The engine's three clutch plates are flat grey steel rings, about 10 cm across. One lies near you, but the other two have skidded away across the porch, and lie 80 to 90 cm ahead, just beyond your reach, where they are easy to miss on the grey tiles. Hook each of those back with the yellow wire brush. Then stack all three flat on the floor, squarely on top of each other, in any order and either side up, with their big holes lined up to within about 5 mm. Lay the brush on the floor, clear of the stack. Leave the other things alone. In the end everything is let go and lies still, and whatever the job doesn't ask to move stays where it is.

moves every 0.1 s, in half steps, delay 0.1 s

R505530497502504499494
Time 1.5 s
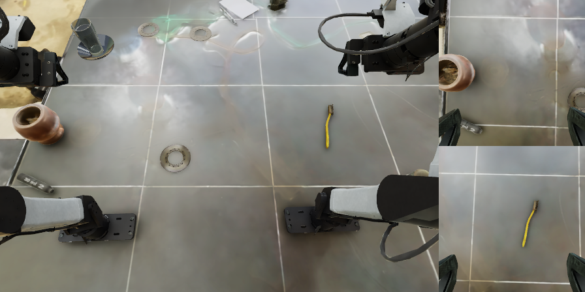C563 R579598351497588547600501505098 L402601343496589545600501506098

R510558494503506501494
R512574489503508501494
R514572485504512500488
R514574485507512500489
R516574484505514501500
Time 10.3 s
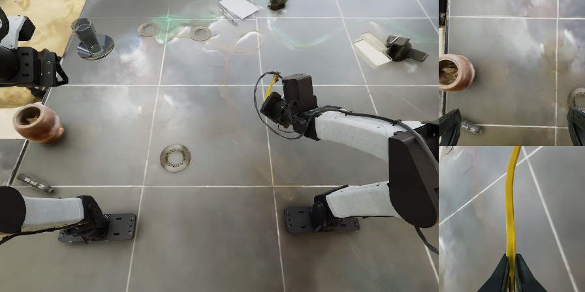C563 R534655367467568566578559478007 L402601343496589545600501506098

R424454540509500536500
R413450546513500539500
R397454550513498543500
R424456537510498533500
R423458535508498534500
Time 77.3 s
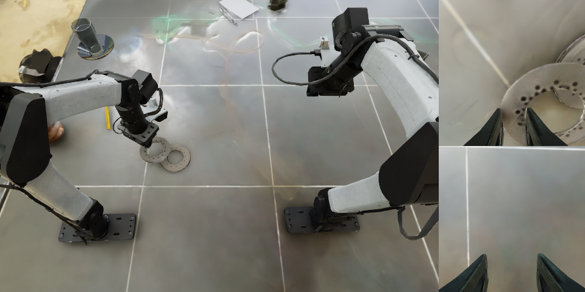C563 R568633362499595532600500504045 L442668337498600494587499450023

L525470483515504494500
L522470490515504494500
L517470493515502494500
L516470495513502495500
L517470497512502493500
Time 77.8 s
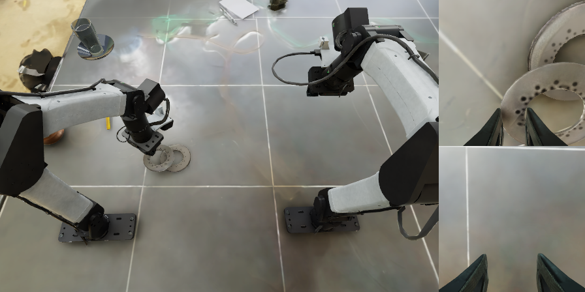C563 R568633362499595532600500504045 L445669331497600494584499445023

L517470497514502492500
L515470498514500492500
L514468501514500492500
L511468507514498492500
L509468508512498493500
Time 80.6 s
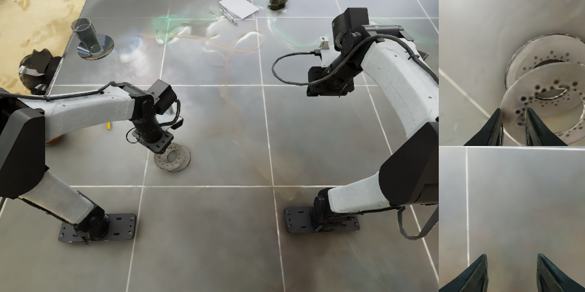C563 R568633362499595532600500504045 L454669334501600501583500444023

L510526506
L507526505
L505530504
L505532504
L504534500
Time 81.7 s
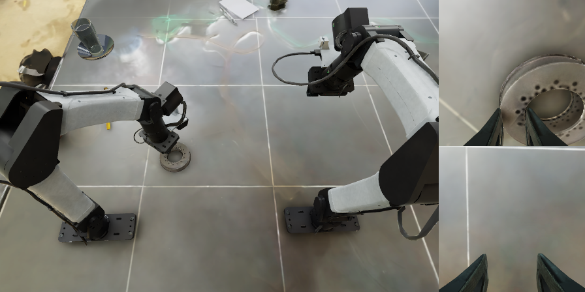C563 R568633362499595532600500504045 L457673336501600502583500444023

L496518493
L496510493
L496506493
L496506493
L496506493
L497506495
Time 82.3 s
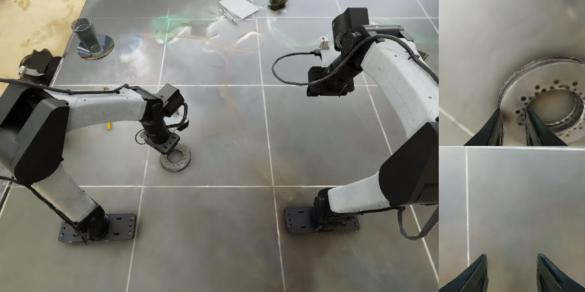C563 R568633362499595532600500504045 L457675335500600501583500444023

L498504497
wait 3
L499500503
L499500505
L499500505
L500500507
L500498507502500499522
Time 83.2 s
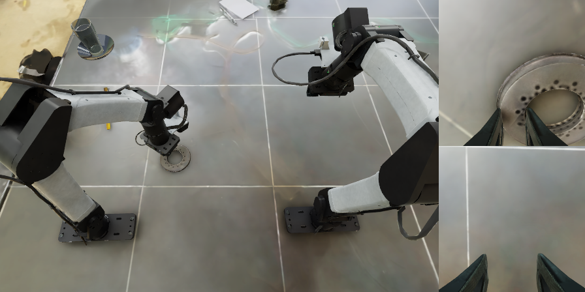C563 R568633362499595532600500504045 L456676335500600499583500444023

L500496507502500499522
L500496507502500499513
L499496505
L499496505
L500496504
L500482504
L502468503
L502444503
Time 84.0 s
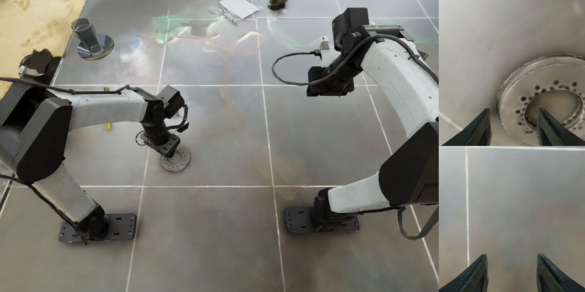C563 R568633362499595532600500504045 L456675335499600499583500444044

L503424505507502496500
L496400498516502491500
L490388487522502485500
L479378468525502483500
L469380453528502481500
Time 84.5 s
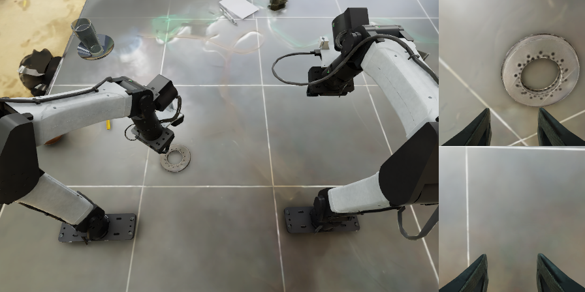C563 R568633362499595532600500504045 L454657332504600506583500444044

L474424462518502487500
L484468477509500495500
L490502487
L490510487495500503500
L491508489495500503500
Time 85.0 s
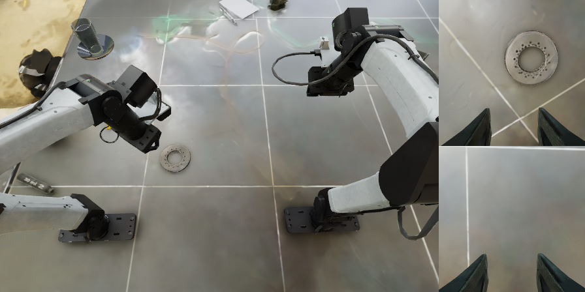C563 R568633362499595532600500504045 L452647328510598516583500444044

L491508489
L492506491
L494504494
L498500497
hold
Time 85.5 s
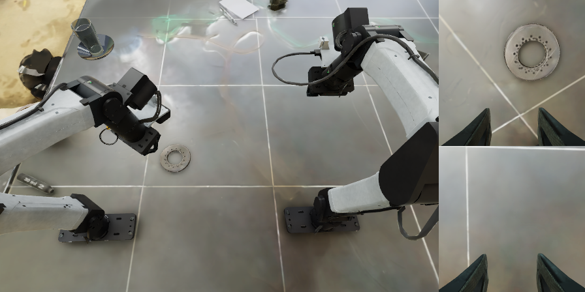C563 R568633362499595532600500504045 L451648327509599513583500444044

hold
hold
hold
hold
hold
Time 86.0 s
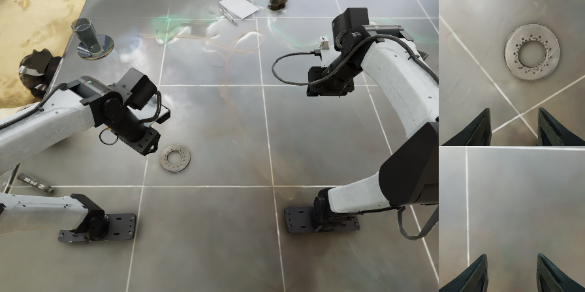C563 R568633362499595532600500504045 L451648327509599513583500444044

hold
hold
hold
hold
hold
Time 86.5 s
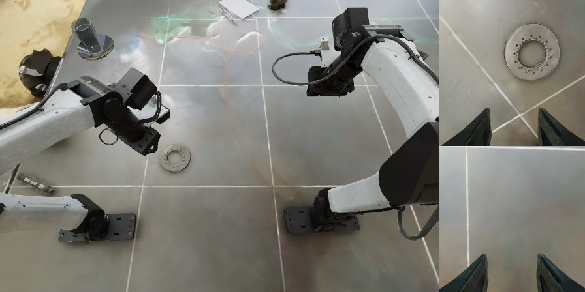C563 R568633362499595532600500504045 L451648327509599513583500444044

hold
hold
hold
hold
hold
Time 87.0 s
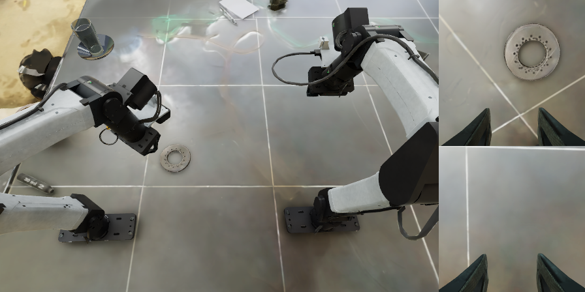C563 R568633362499595532600500504045 L451648327509599513583500444044

done
